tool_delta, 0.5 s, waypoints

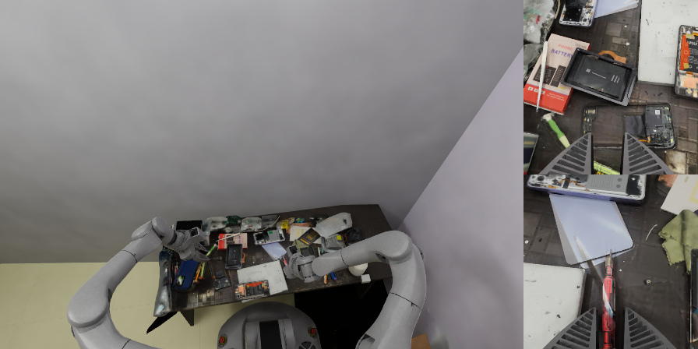R 126 1269 553, -13 91 40, 95 0 33, 24. L -257 1152 559, 40 91 14, 33 0 -95, 29. Camera 1289, 0 74 68, 100 0 0

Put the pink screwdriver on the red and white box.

R502499500501501499485 L500500500500500500501
